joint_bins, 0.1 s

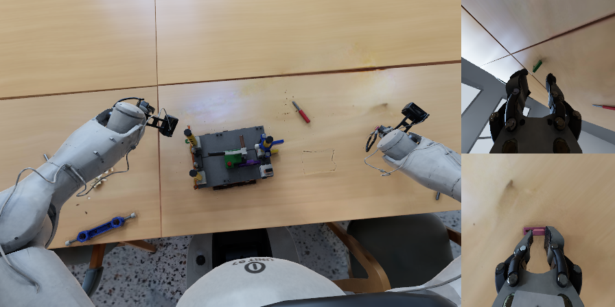R joints 14 -30 -59 -77 68 30 -15, 447 -590 33, 42 -46 -78, -74 -67 0, 23. L joints -2 -51 25 -72 86 -37 -18, 582 315 93, 47 8 -88, -78 50 -37, 34. Camera 238 32 909, 20 -2 -98, -9 -100 0

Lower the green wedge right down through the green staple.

128 128 128 128 128 128 128 0 127 124 134 130 138 128 131 72
